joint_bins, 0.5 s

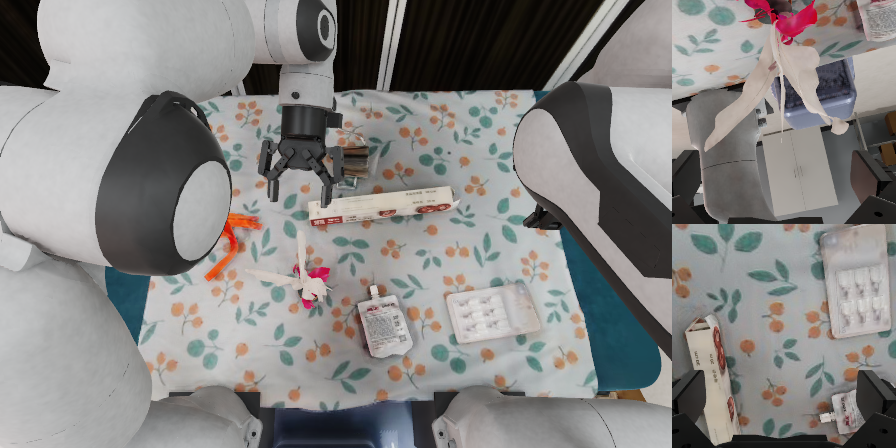R joints -1 -40 -1 -153 0 113 44, 332 -258 297, -1 1 -100, -100 1 1, 85. L joints -8 25 -10 -104 -8 72 -45, 364 86 204, -85 8 -53, -21 -96 19, 85. Camera 65 25 839, 37 0 -93, 0 -100 0

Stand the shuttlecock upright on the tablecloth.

done
